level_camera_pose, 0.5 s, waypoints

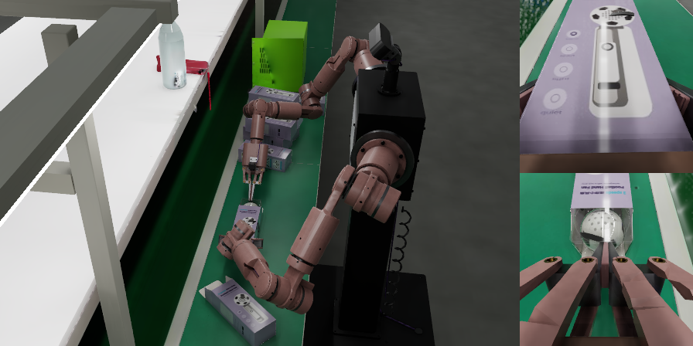R -31 1231 1650, -10 74 -66, -99 0 14, 0. L -53 1263 1456, 11 58 81, 99 0 -14, 78. Camera 1291, 0 56 83, 100 0 0
R492808663490574434401500514000 L487816614511558581599500486078

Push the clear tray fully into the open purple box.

R491808659490573432401499514000 L486816614511559580599500487074
